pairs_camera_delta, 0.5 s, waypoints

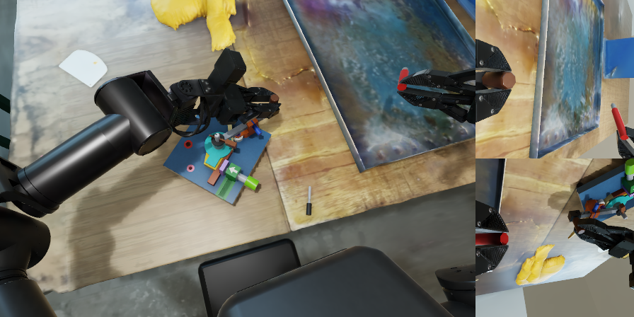R 349 -149 535, -70 -35 62, -15 -78 -60, 16. L 86 -140 647, 80 -13 58, 36 88 -30, 23. Camera 709, 0 -32 -95

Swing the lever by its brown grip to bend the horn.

R: position x=+0 y=+0 z=+0 rotation rx=+0.0 ry=+0.0 rz=+0.0 grip=-16 | L: position x=-17 y=-20 z=+7 rotation rx=+0.3 ry=-0.5 rz=-0.2 grip=-23
